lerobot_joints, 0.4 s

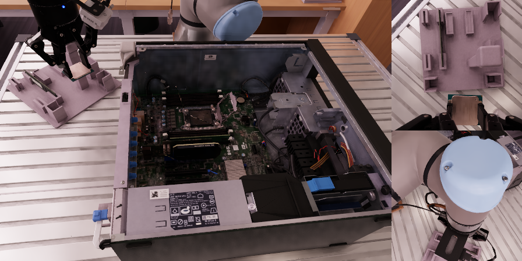R joints 22 -98 129 -121 -92 -108, 262 -303 110, 0 0 -100, -64 76 0, 40. Camera 738 -127 483, -60 13 -79, 12 99 7
{"j1.pos": 22.0, "j2.pos": -98.3, "j3.pos": 128.6, "j4.pos": -120.8, "j5.pos": -91.7, "j6.pos": -108.2, "grip.pos": 45}

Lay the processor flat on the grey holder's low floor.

{"j1.pos": 20.8, "j2.pos": -94.4, "j3.pos": 129.8, "j4.pos": -125.6, "j5.pos": -91.7, "j6.pos": -112.1, "grip.pos": 0}
